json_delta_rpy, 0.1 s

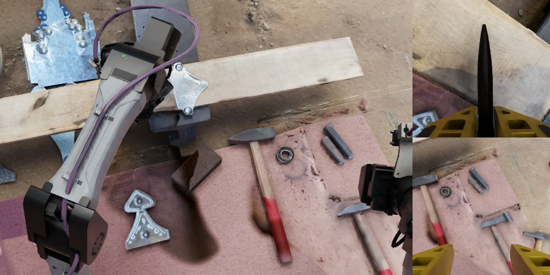R 275 -277 299, 49 -1 -87, 0 -100 1, 47. L 411 159 171, 18 20 -96, 79 -62 2, 13. Camera 63 -9 1063, 31 3 -95, 11 -99 0

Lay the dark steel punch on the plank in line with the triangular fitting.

{"right": {"grip": 0.51}, "left": {"position": {"x": 0.4, "y": -0.1, "z": -2.8}, "rotation": {"roll": 0.0, "pitch": 0.4, "yaw": 0.0}, "grip": 0.09}}
